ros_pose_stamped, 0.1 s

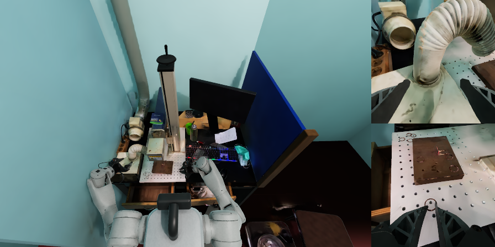R 419 8 36, 18 68 -71, 97 -26 0, 17. L 460 400 126, 75 -31 -58, -38 -92 0, 82. Camera -84 -59 1163, 66 2 -76, 0 -100 -2
right_pose: {position: {x: 0.4186, y: 0.0078, z: 0.0359}, orientation: {x: -0.732, y: -0.564, z: -0.303, w: 0.232}}
right_gripper: {position: 0.0169}
left_pose: {position: {x: 0.4599, y: 0.4002, z: 0.1264}, orientation: {x: 0.872, y: -0.175, z: 0.449, w: 0.090}}
left_gripper: {position: 0.0822}

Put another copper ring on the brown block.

right_pose: {position: {x: 0.4200, y: 0.0072, z: 0.0412}, orientation: {x: -0.732, y: -0.564, z: -0.305, w: 0.232}}
right_gripper: {position: 0.0126}
